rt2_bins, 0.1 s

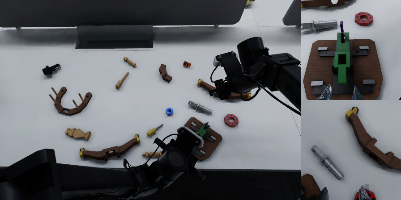R 407 -223 129, 39 18 -90, 33 -94 -4, 35. L 241 -104 66, 64 -58 -50, -67 -74 0, 22. Camera 4 4 707, 54 2 -84, -1 -100 -3

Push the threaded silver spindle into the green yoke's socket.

0 126 129 117 137 116 156 158 128 128 128 128 128 128 187
